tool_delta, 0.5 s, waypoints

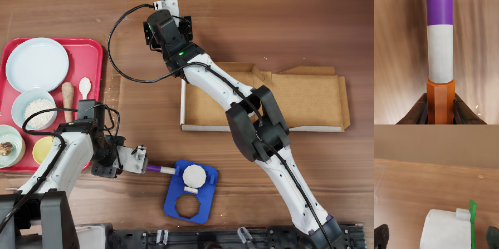R -66 821 557, -15 51 85, 99 3 16, 83. L -179 868 154, 23 97 -5, -17 -1 -99, 18. Camera 905, -1 96 29, 100 1 0

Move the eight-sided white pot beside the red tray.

R468507526491492502494 L495482497499497508482
